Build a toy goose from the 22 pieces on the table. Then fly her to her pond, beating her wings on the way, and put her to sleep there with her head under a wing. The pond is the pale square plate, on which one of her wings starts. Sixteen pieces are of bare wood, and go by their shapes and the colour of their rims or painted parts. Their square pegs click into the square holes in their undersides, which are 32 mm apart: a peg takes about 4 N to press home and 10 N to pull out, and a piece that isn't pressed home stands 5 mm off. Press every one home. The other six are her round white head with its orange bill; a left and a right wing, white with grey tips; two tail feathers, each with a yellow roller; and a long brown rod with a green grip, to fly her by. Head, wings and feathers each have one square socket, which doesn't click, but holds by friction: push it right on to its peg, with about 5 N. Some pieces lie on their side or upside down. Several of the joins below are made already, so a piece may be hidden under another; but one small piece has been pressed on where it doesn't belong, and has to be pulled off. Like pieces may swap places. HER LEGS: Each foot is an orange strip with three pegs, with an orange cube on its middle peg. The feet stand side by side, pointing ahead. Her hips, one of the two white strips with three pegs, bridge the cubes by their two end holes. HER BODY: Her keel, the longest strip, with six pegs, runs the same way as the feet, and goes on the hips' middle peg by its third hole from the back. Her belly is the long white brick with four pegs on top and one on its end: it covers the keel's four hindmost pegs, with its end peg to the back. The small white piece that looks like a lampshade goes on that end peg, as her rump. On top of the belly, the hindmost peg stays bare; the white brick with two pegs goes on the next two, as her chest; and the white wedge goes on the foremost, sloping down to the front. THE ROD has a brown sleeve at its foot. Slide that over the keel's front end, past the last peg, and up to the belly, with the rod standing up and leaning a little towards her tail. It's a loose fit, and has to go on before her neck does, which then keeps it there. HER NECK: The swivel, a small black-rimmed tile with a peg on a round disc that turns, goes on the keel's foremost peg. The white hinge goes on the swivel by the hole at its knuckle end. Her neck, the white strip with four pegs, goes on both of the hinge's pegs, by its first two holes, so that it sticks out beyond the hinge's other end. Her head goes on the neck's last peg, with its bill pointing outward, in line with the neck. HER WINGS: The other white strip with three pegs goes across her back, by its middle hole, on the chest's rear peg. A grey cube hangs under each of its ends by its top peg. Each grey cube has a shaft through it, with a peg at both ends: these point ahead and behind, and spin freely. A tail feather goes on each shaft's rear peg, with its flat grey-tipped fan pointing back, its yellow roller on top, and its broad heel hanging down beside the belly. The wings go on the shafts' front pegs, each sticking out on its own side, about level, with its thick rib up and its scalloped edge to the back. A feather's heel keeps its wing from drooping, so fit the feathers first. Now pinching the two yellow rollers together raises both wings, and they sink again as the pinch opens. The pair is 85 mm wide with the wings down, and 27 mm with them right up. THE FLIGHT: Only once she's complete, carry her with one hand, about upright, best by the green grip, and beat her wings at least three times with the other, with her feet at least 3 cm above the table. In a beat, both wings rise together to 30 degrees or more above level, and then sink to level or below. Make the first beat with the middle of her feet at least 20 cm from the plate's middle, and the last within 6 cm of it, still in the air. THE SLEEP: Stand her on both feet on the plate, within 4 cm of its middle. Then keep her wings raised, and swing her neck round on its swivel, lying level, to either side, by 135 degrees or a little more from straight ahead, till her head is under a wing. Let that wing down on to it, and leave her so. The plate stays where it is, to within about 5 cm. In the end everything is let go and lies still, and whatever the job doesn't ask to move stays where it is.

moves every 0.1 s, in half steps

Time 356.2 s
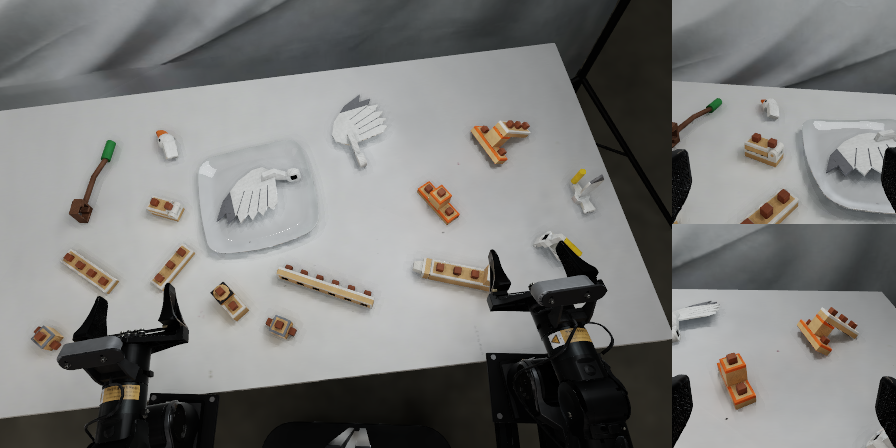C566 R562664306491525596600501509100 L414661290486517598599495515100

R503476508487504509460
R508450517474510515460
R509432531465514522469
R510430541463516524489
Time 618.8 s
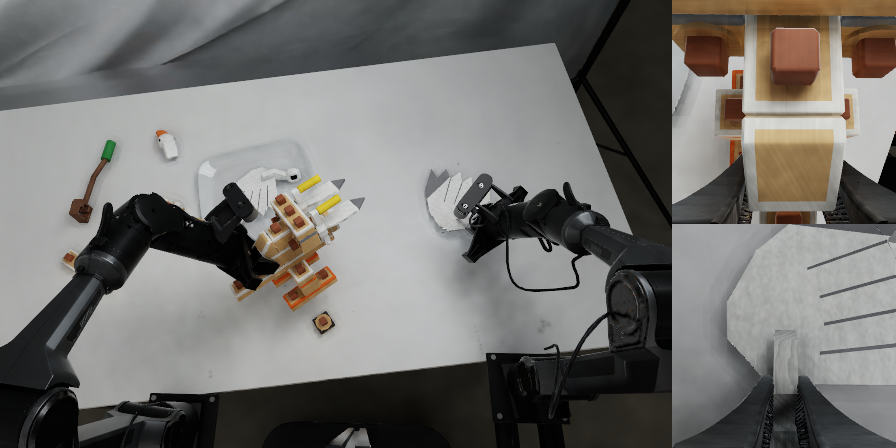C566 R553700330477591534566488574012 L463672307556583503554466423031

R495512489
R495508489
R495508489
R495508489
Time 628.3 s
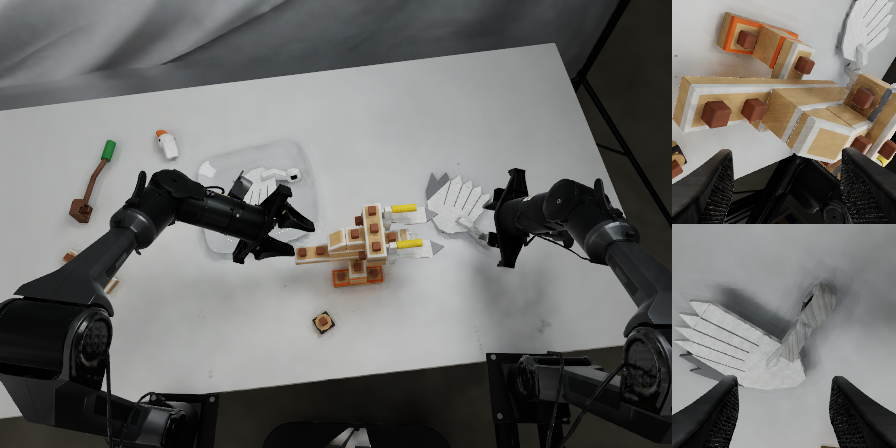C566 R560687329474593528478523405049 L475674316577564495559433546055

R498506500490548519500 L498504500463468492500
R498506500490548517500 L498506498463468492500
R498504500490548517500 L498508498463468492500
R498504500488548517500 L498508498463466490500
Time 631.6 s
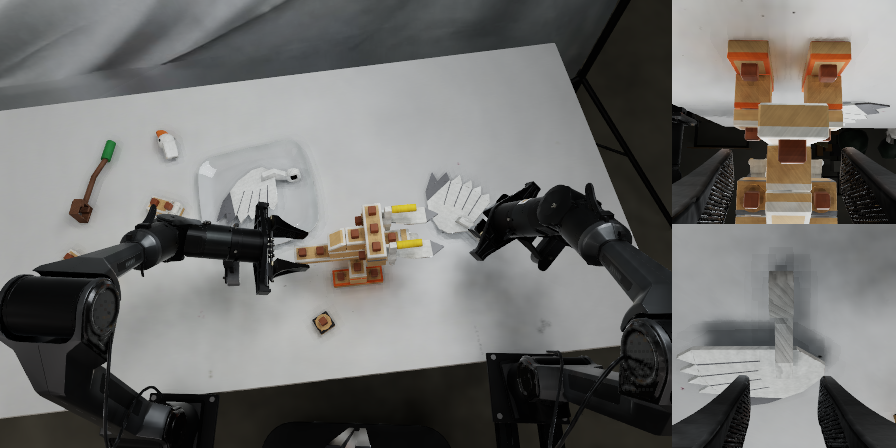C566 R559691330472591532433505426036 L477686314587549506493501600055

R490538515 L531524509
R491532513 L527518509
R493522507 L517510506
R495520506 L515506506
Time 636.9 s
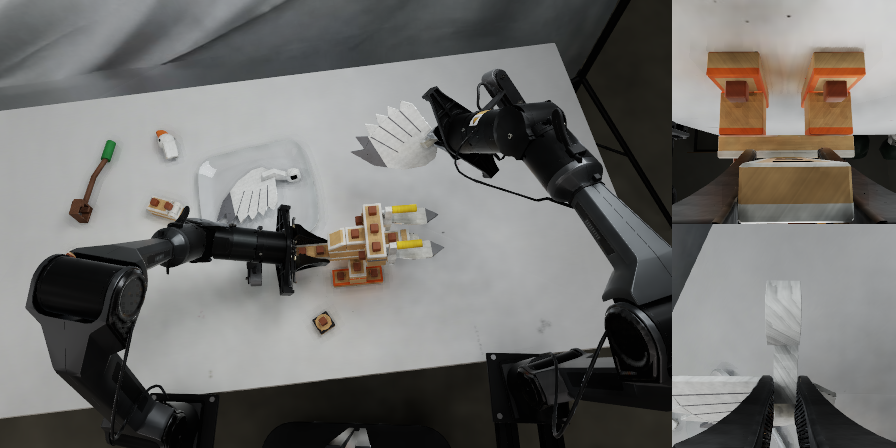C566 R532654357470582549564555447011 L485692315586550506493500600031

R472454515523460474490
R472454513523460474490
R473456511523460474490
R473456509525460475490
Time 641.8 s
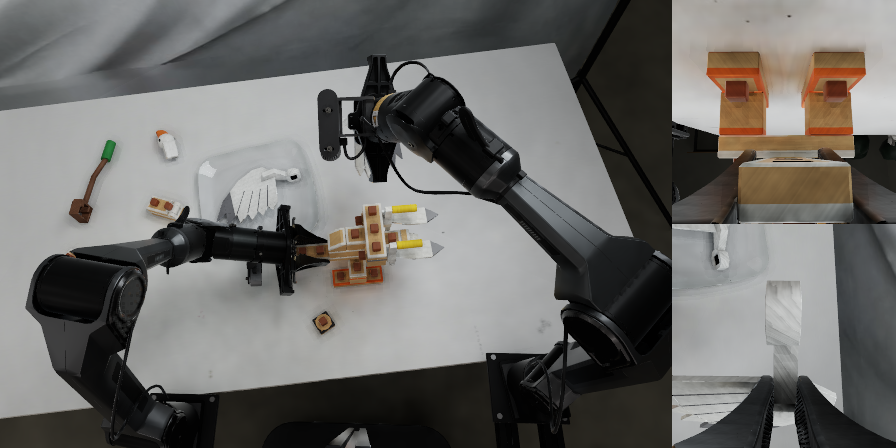C566 R500639346472577557499440580012 L485692315586550506493500600031

R490532485506466464490
R490534485506466464490
R492536485504466464490
R492538483504466464490
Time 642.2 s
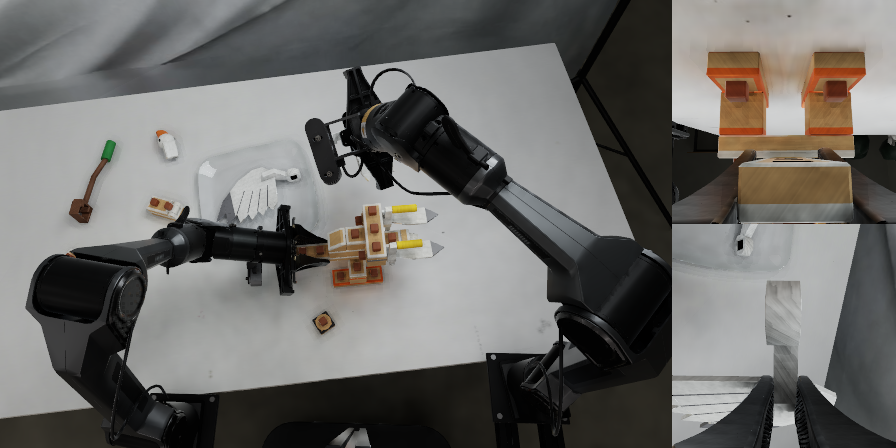C566 R498642343475579556473438574012 L485692315586550506493500600031

R494540481504466464490
R494540481504466464490
R496542481502466462490
R498544482502466462490
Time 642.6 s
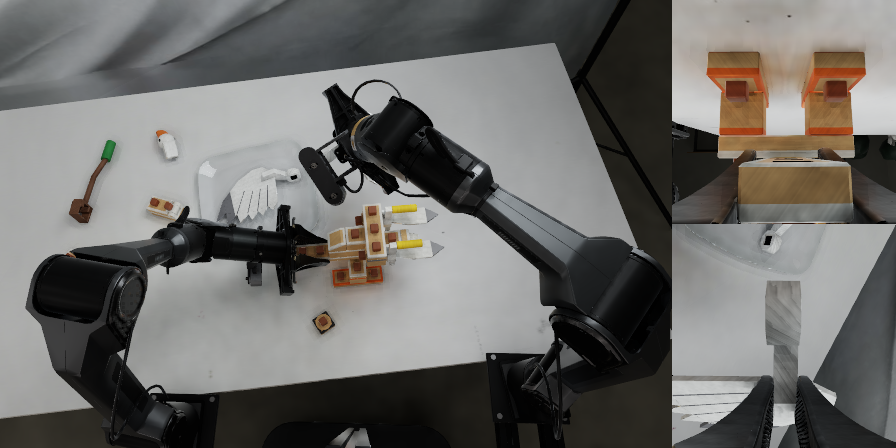C566 R497645340477580555448442563012 L485692315586550506493500600031

R498542482502464462490
R498542480502464462490
R498542480500466462490
R500542480500466462490
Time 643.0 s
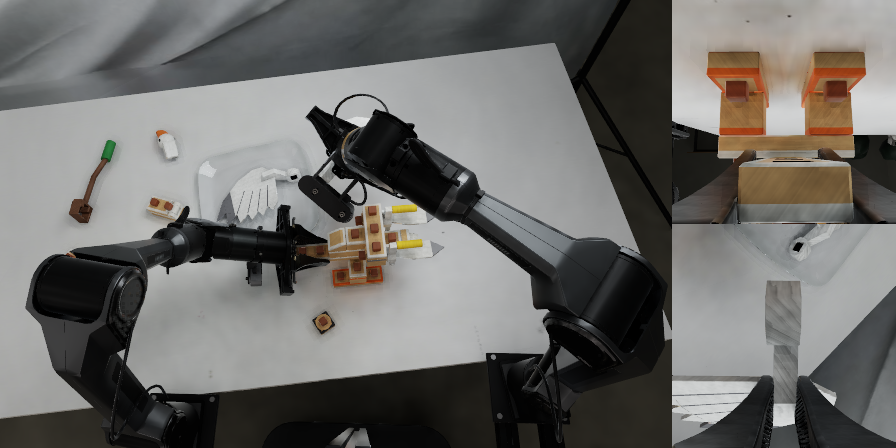C566 R496648338481582554427451548012 L485692315586550506493500600031

R500540480500466462490
R500538482502464462490
R500540482502464462490
R502540480502464462490
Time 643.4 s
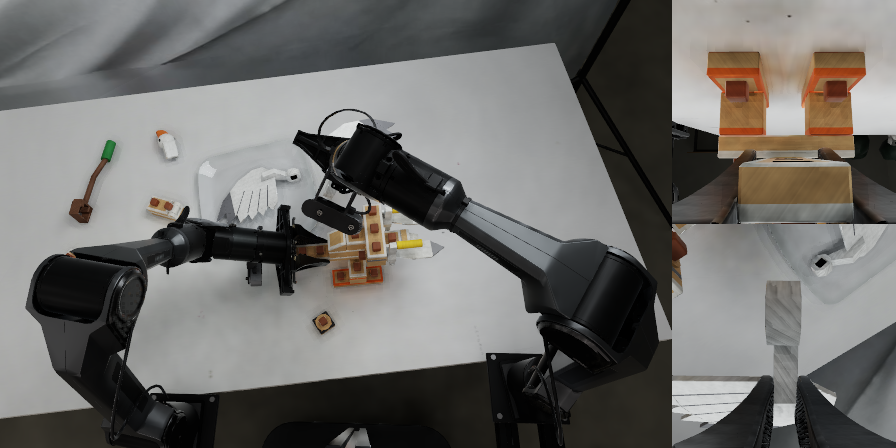C566 R496651335484583553411464529012 L485692315586550506493500600031

R504540480500466462490
R504538480500466462490
R504536480500466460490
R504536482500464460490
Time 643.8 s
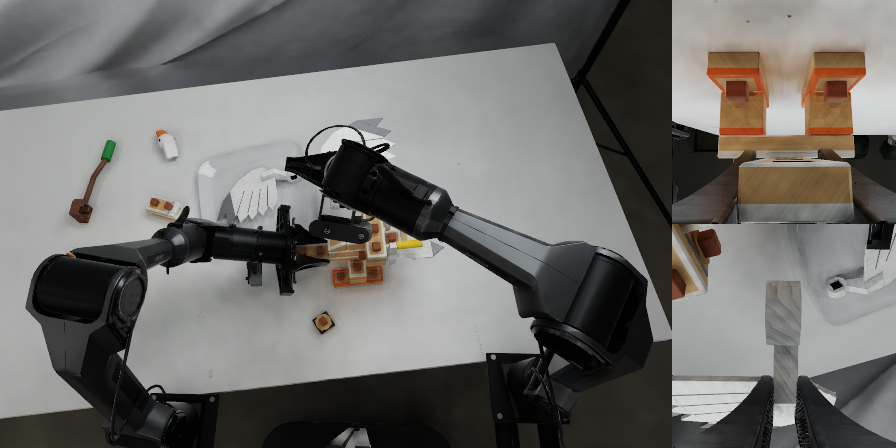C566 R495653333488584552402480509012 L485692315586550506493500600031

R504538482500464460490
R509540493499476470490
R514540501498488480490
R515538506497496488490
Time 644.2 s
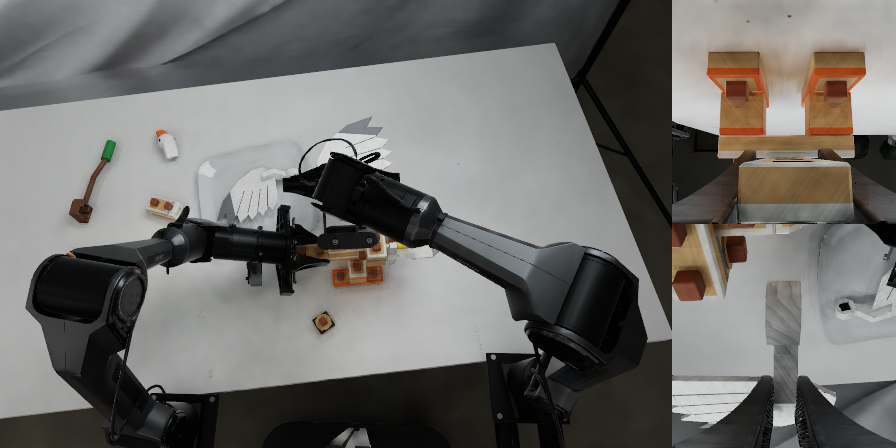C566 R495656332491585552400493495012 L485692315586550506493500600031

R513536507497498492490
R511534511499498494490
R510534515
R511532513
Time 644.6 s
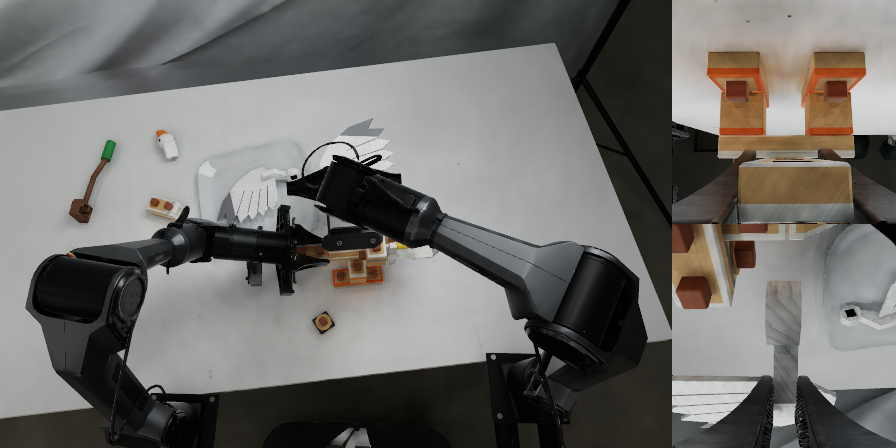C566 R496658333492585552400494493012 L485692315586550506493500600031

R509528511
R507524507
R508520505
R508520505
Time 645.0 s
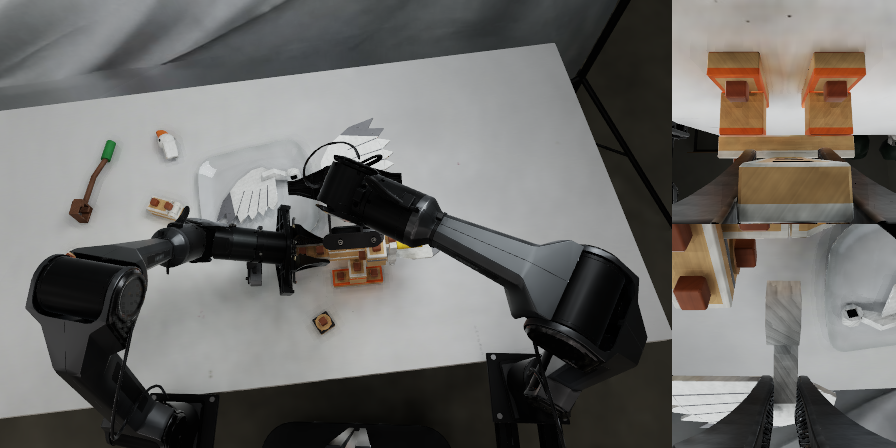C566 R496659333492585552400494493012 L485692315586550506493500600031

R508520505
R508520505
R506516503
R504510502
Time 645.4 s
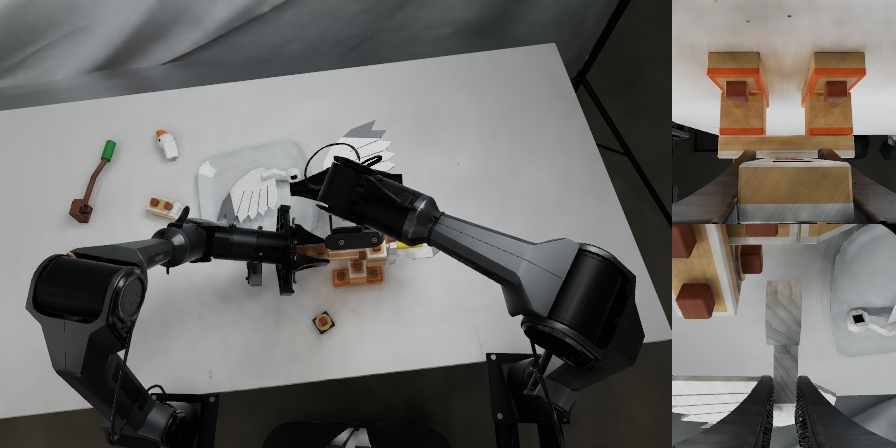C566 R497661334493586551400496494012 L485692315586550506493500600031

hold
hold
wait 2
R494520497
R492534495498500498490
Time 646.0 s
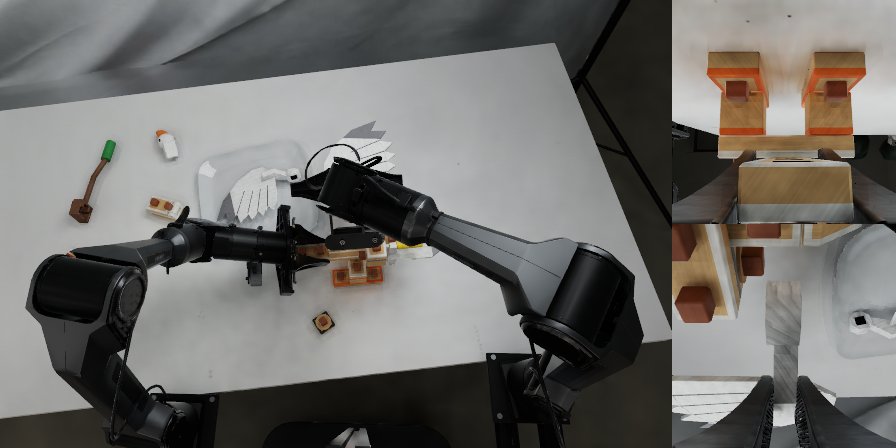C566 R497663334494586551400497494012 L485692315586550506493500600031

R489542493
R491530493
R491524493
R491520493
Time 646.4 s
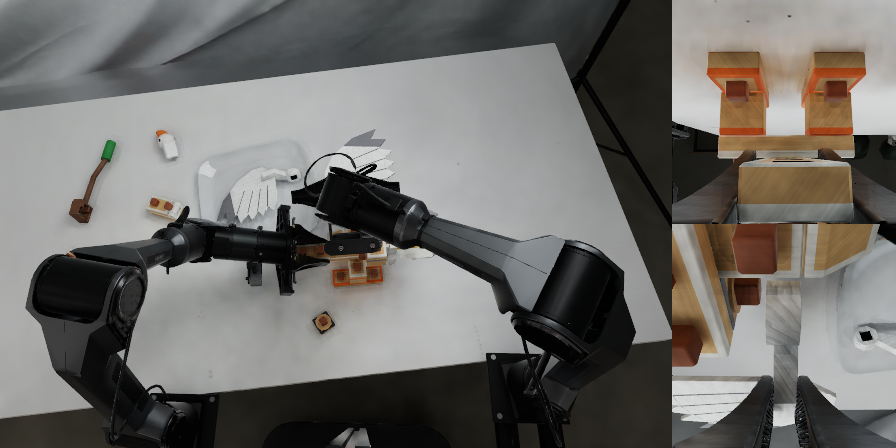C566 R497668334495586551400498494012 L485692315586550506493500600031

R491518493
R492516495498498500490
R492516495
R494510495
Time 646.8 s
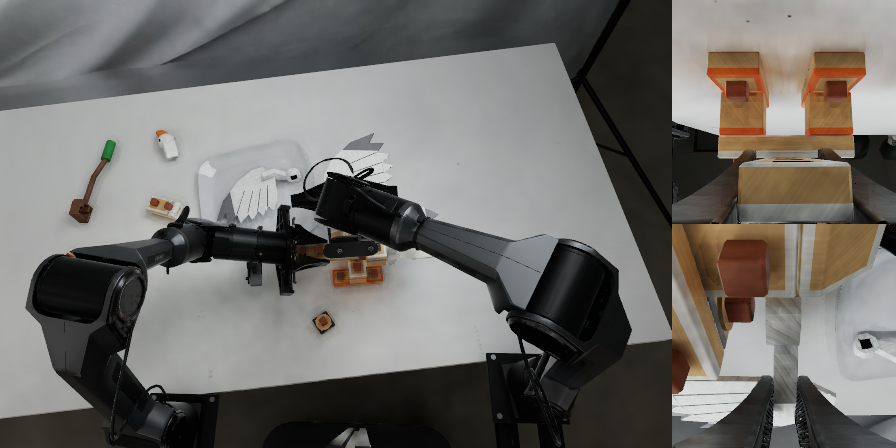C566 R497671334495586550400498494012 L485692315586550506493500600031

R500506496
R506500499
R506498497
R506494499
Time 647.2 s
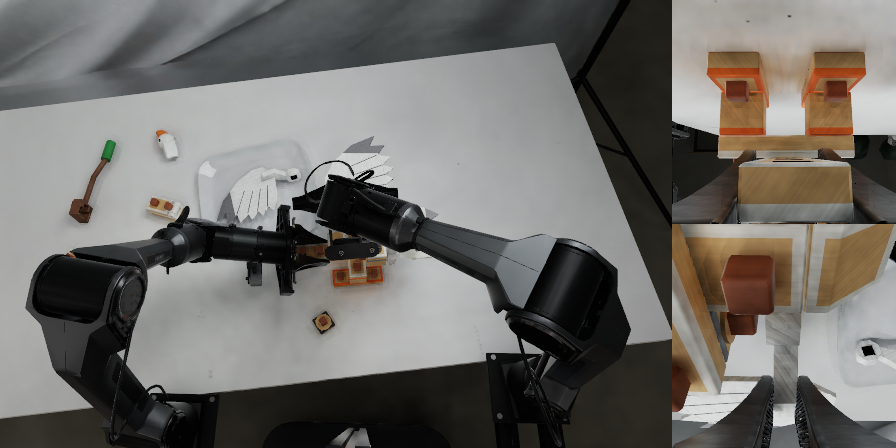C566 R497673333496587550400499493012 L485692315586550506493500600031

R504492498
R502490498
R502488498
R500488498
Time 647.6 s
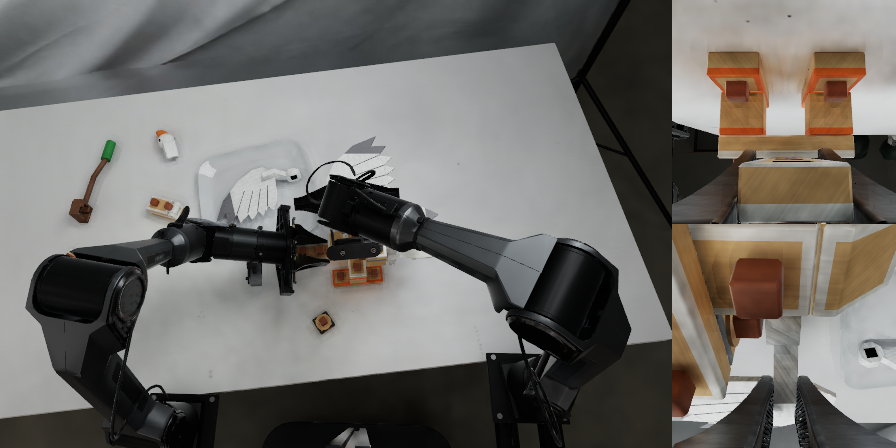C566 R498673333496587550400499493012 L485692315586550506493500600031

R500488498
R500492498
R500494498
hold
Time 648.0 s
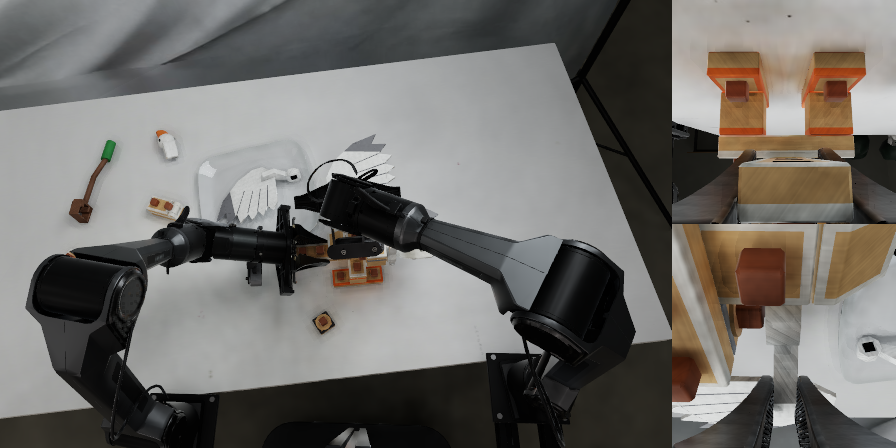C566 R498671333495586550400498493012 L485692315586550506493500600031

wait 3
R500502498
R502504498
R502502498
R502502500
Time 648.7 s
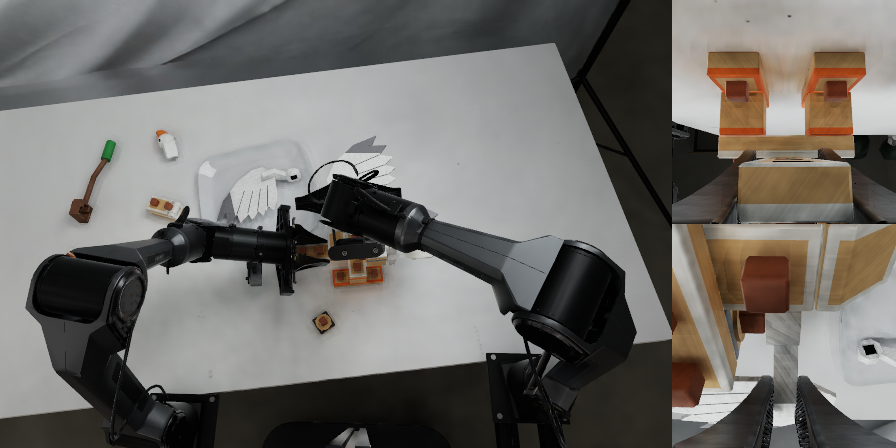C566 R498672333495587550400498493012 L485692315586550506493500600031

R504500500
R504500500
R506500503
R508500503
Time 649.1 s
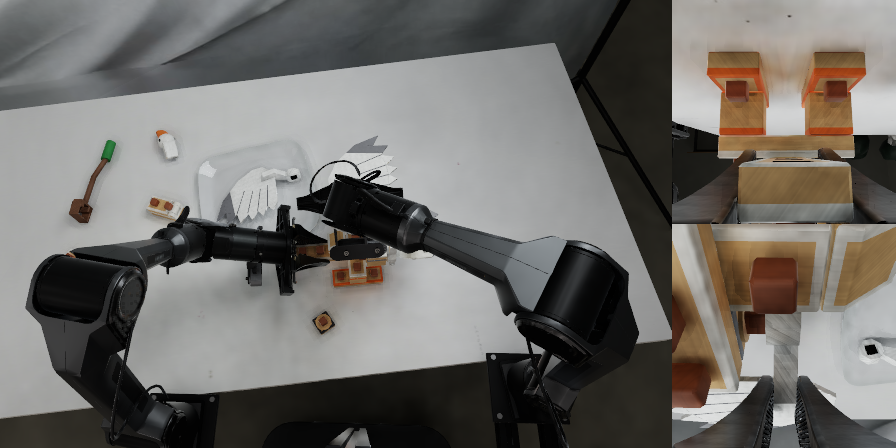C566 R499672333495587550400498493012 L485692315586550506493500600031

R506500503
R506500503
R504502500
R504502500
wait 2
R506502501
R508502499 L500498498
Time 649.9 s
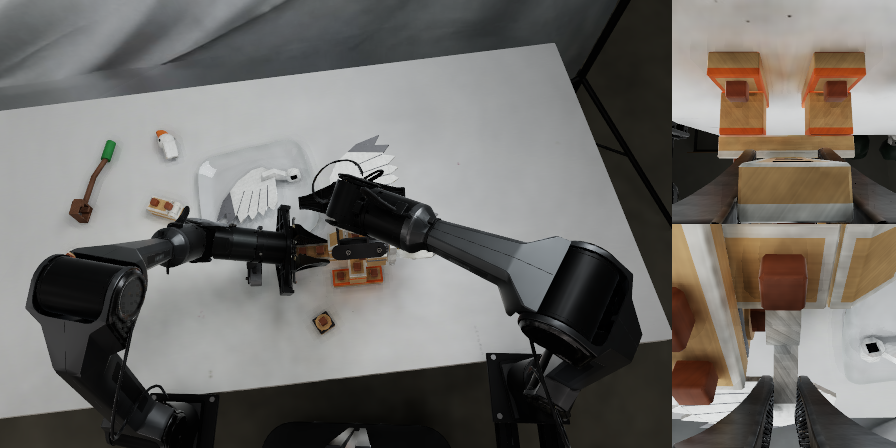C566 R500671333494586550400497493012 L485692315586550506493500600031

R526504501499502494490 L494502503500498502490
R538508504499502488490 L487504507498494502490
R540508506499504488490 L487504507498494502490
R548510507498504484490 L485506508498494504490
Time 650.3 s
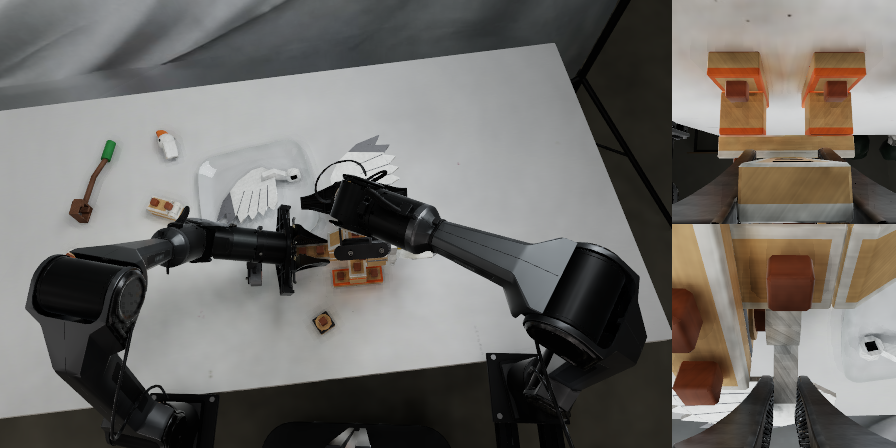C566 R500671333493586550400496493012 L485692315586550506493500600031

R555512508496506479490 L481508510498492504490
R561514509497508475490 L481508512498490504490
R566514507497508474490 L478510514498490504490
R566514507497508474490 L476510516498490504490
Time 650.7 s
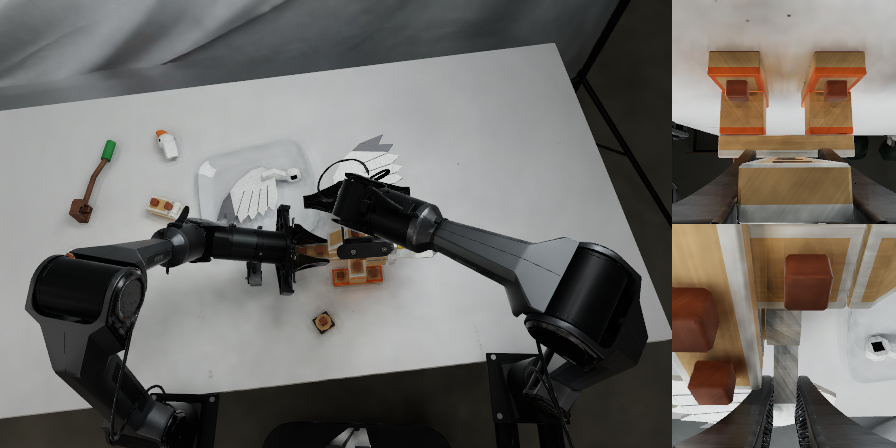C566 R501671333494586550400497493012 L484692315586550506493500600031

R568516505495508471490 L476510516498490504490
R574518506495508469490 L474512517497488506490
R578518506495510467490 L472512519497488506490
R578518506495510467490 L472512519497488506490
R576518506495510469490 L472512519497488506490
R576518506495510469490 L472514517497488506490
R576518506495510469490 L472514517497488506490
R576518506495510469490 L472514517497488506490
R576518506495510469490 L472514517497488506490
R576518506495510469490 L472514519497488506490
R576518506495510469490 L472514517497488506490
R546510503496506481490 L485508508500494504490
R516502500499502494490 L498502500500500500490
R500498498500500500490 L505498494502504500490
R502500498500500500521 L505500494500504500526
R502500498500500500521 L502500496500502500526
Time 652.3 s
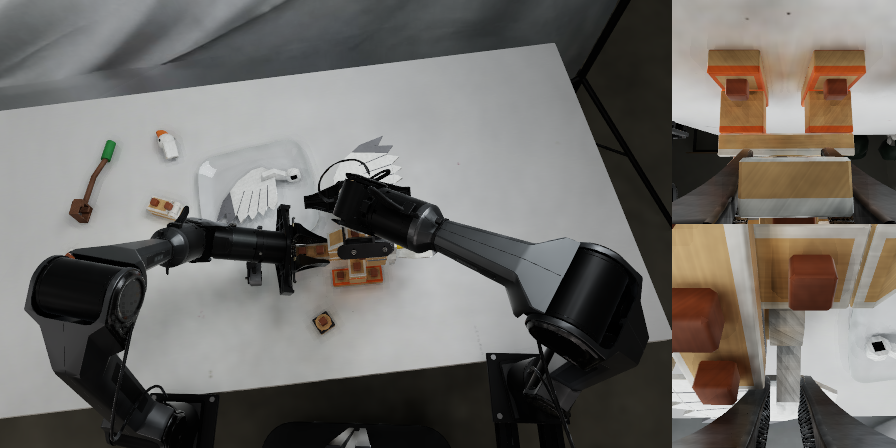C566 R502671333494586550400497493022 L485691315586550506493500600043

R504476484500500498516 L474486497500500500522
R503452470 L446476496
R503450470 L444476494496498502500
R501450468496504502519 L437478487494500503494
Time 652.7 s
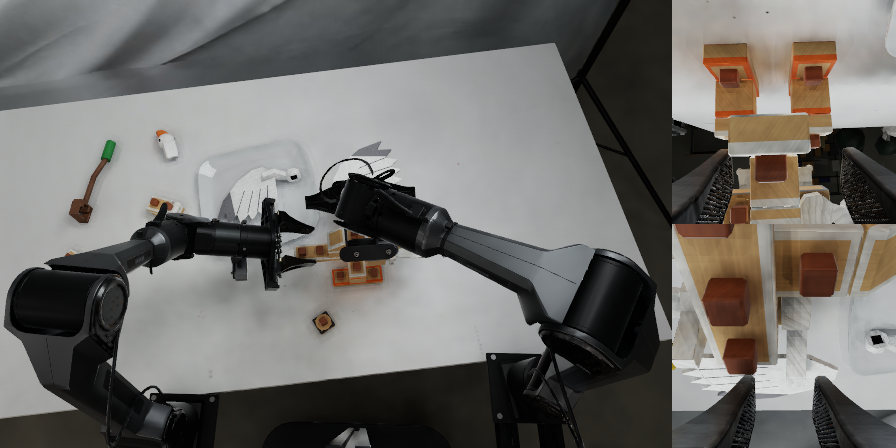C566 R503666331495586551400498494035 L478687316586550509492496600055

R501452470493508505519 L431476483494500503494
R501452468493512507510 L426472478494502503500
R503464476488520515500 L426496474500504518500
R503478486484528522500 L433522471505506531500
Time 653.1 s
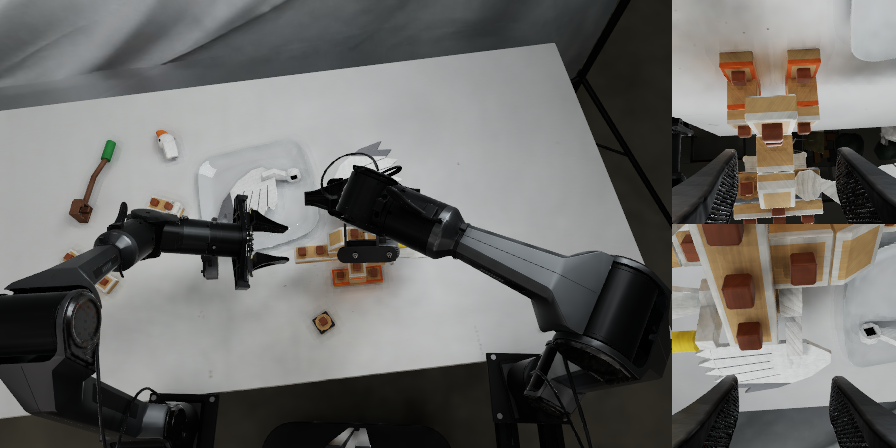C566 R503660327493588547400492501049 L466682315583554509493494600051

R503488490479534526500 L437540473510508541500
R505490494479538528500 L434550479511506545500
R505490494479538528500 L431548487513504546500
R503490492479538528500 L426544492515502546500
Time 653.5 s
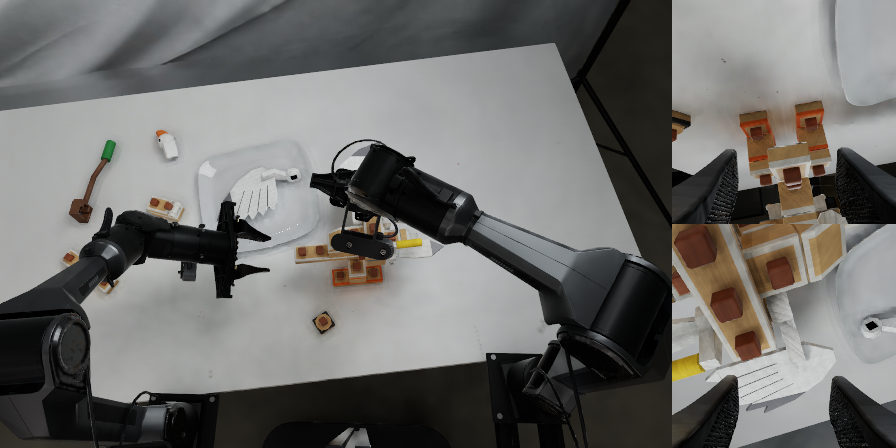C566 R504659326489591539404479521049 L457687313570571511501483599051

R503490492479536528500 L424540498517502546500
R505490492477536528500 L421540502517502546500
R507490493477538528500 L417538509517504546500
R509490493477538528500 L414538513517504546500
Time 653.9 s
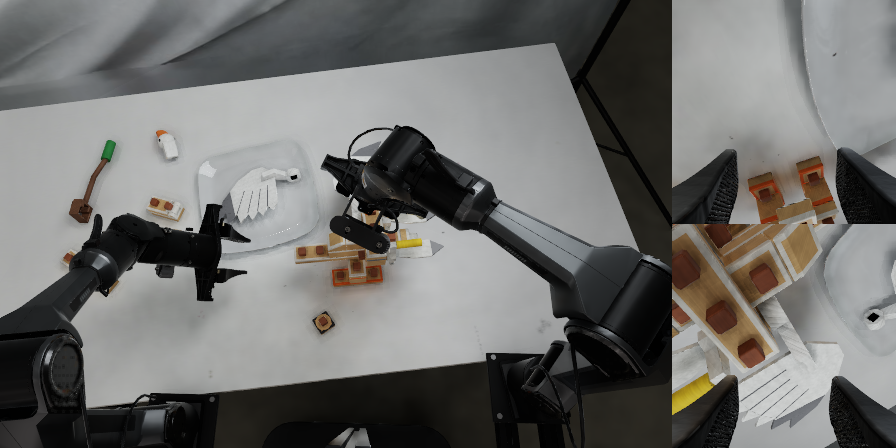C566 R505658325482593531415469542049 L445691314551584519510473596051

R509492491477538526500 L413532521519504546500
R509494489475536524500 L413528525519504546500
R511498487473536523500 L412522531521506547500
R514500485471538523500 L412518533521506545500
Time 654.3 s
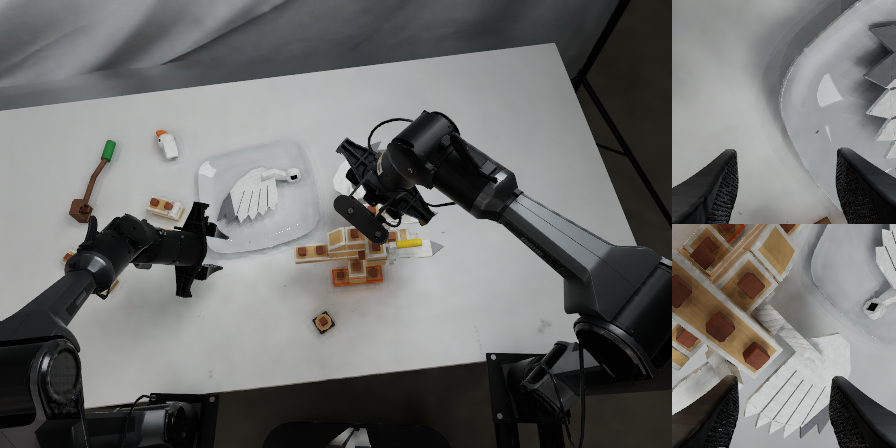C566 R506657324475594525430465562049 L433694318531591527522466591051

R516500486471538523500 L413512539523508545500
R516500484471538523500 L417508541524510543500
R514500481471536523500 L420500548526512543500
R514500481472536521500 L424496550526512541500
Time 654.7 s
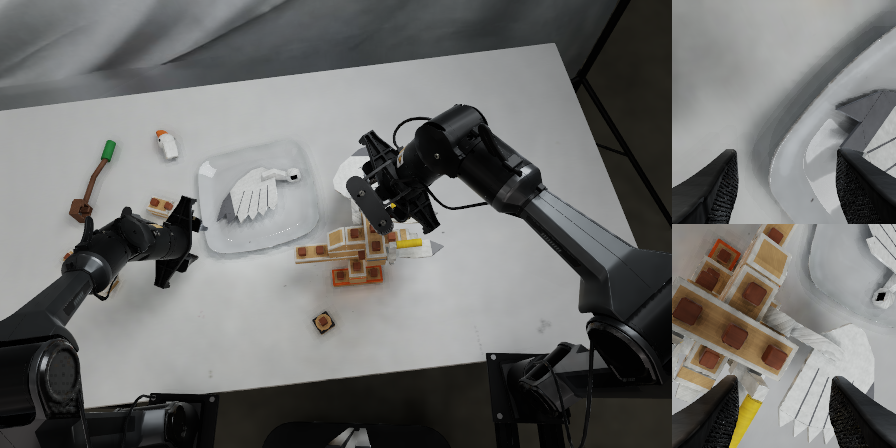C566 R509657322468593517449467579049 L421694324513592537536461585051

R508500485480524514500 L446498538517508530500
R507498487480522514500 L452494537517508526500
R508500485480522514500 L458494538516508524500
R508500485480522514500 L458496538516508524500
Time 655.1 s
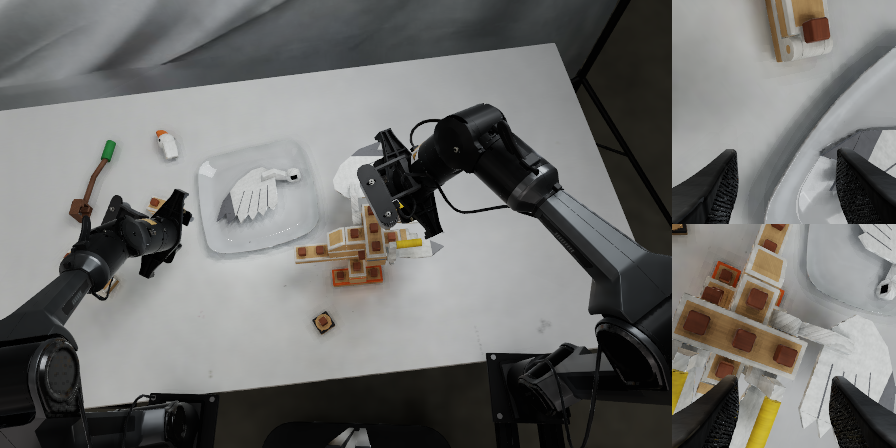C566 R510656321462592514462472588049 L414692329503589545546459578051

R503500486485516508500 L469498531512506517500
R503498488487512507500 L473500527510506515500
R503498488487512507500 L477500526509506513500
R503500486487512507500 L479500526509506513500
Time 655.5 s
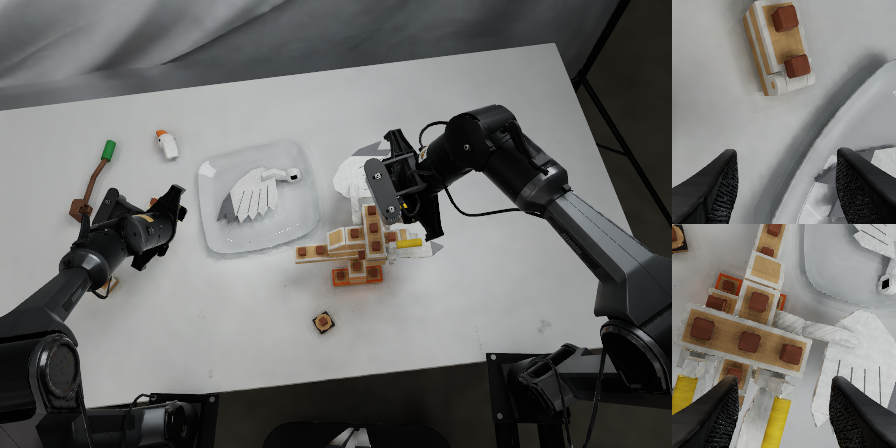C566 R511656321459591512470475592049 L411691332498587550552459574051

R503500486487510507500 L479498524509504513500
R501500488487510507500 L482498522509504511500
R501500488489510507500 L482500522509504509500
R501500488489510507500 L484500522509506509500
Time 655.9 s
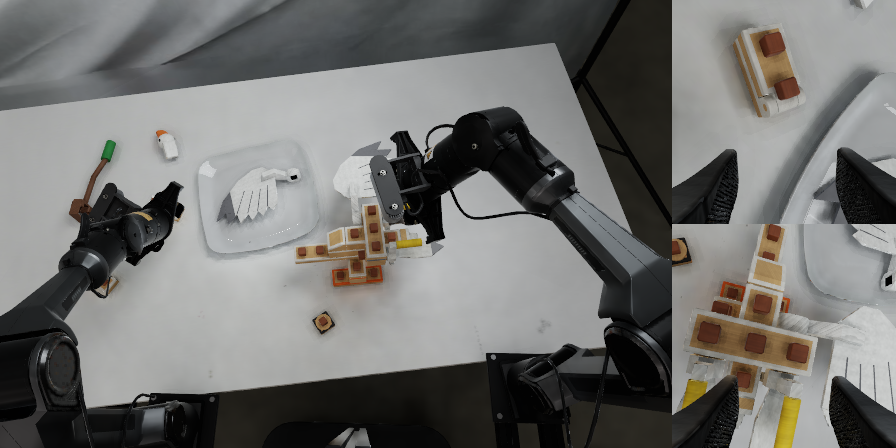C566 R512656319457590510476478594049 L409690335495584553557459571051

R501500490491506505500 L486502519507504509500
R499498492494504503500 L490504515506500505500
R499498494 L493506511
R499498494 L495506510
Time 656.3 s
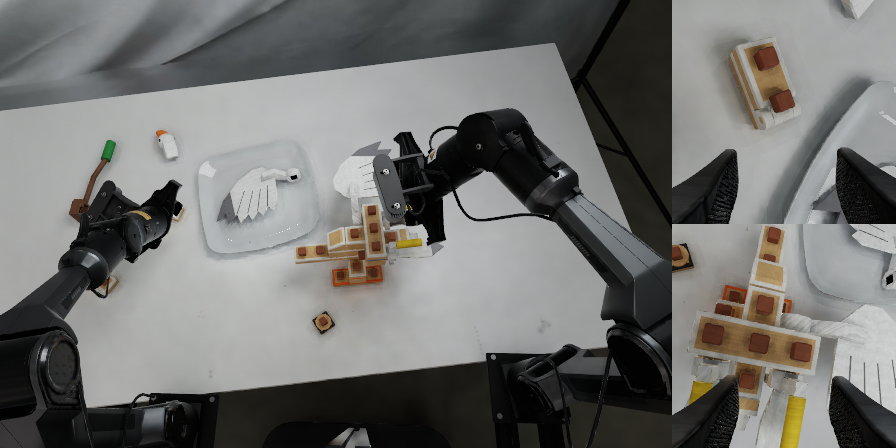C566 R512656319456589510478479595049 L408689336493583555558458570051

R499500494 L495506508
R499500494 L495506508
R498500496 L497506508
L497504506
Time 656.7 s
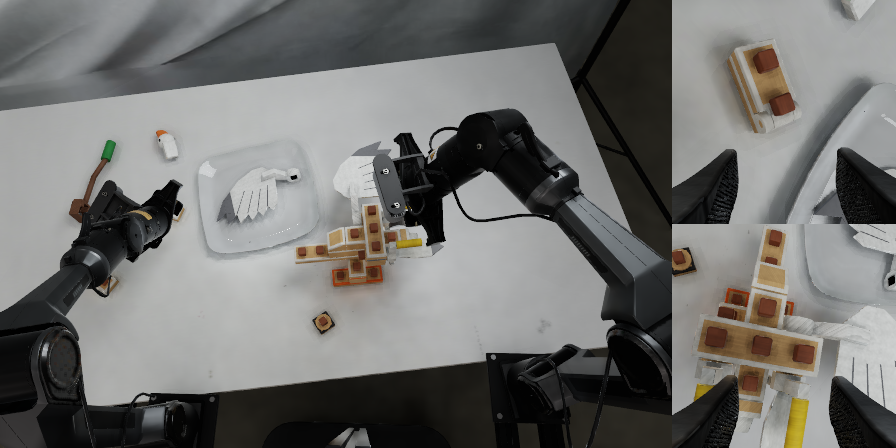C566 R512656319456589509479480596049 L408690337493583556559458569051

hold
hold
hold
R505500492489510505500 L490488519509508511500
R511500487481522512500 L480478536516516522500
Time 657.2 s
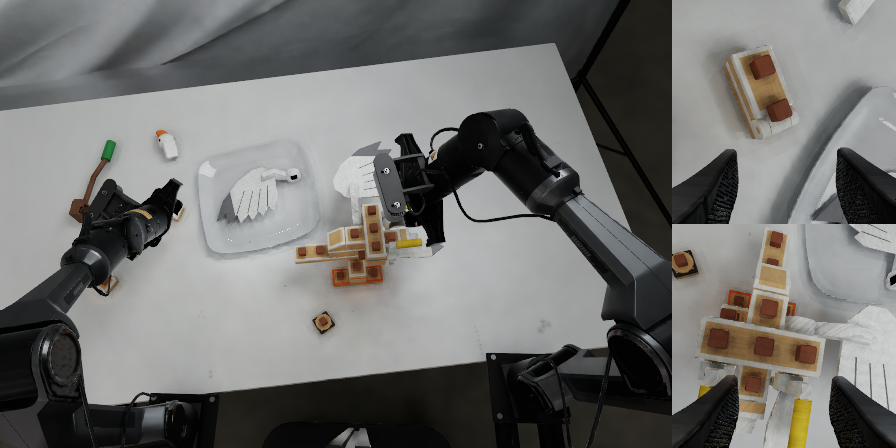C566 R512656318455589507482483597049 L407690338492581558561459567051

R514500483474528517500 L476468552523524529500
R512500483474530519500 L480464556527526531500
R505500488483520512500 L488462557527530531500
R503500494491510507500 L494462556525532531500
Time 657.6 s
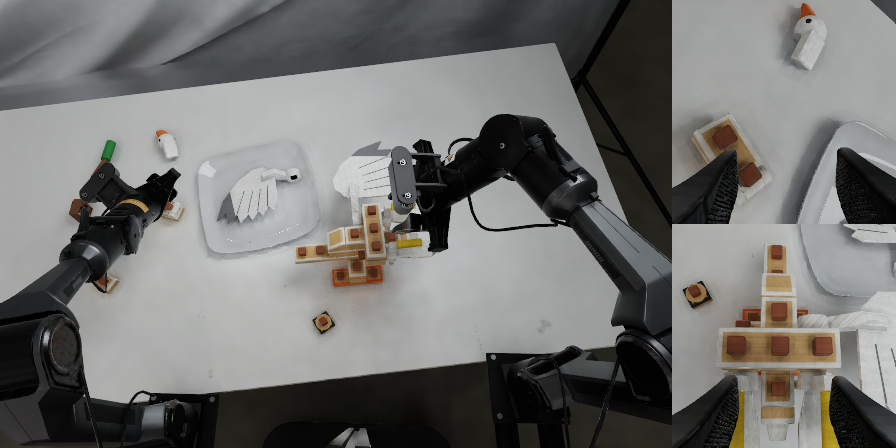C566 R514655316448585504497494600049 L403684347489571570576461552051

L502462555525532529500
L509464551525534527500
L517464548525536527500
L523464547524538525500
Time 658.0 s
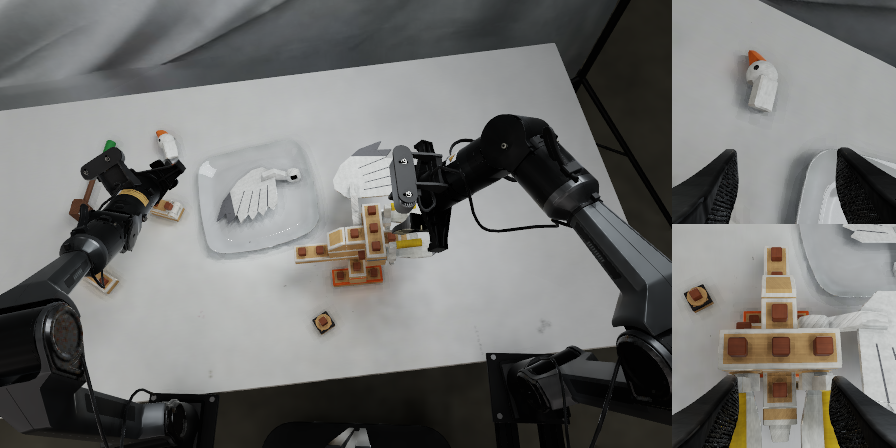C566 R514655316447585503498495600049 L404679356494559581590468530051

L532466544524538521500
L536470540522538520500
L543474533522540518500
L545476529520540516500
